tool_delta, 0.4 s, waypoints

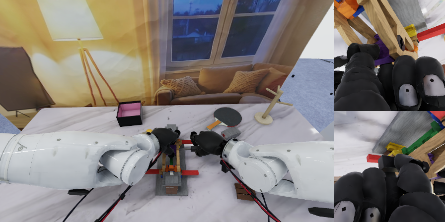R 103 496 304, -49 87 3, -5 1 -100, 12, tips -49 -118 188, -40 -138 195, -50 -116 104, -25 -109 113, -14 -106 107. L 15 482 301, 50 87 1, 2 -2 100, 14, tips -16 125 205, -5 135 201, -23 116 122, -2 109 119, 11 106 112. Camera 619, -1 69 72, 100 2 0

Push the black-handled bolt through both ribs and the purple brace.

R499503499499499499488t500500500i500499500l500500500 L499500501500500500486t499500500i500501500l500500500
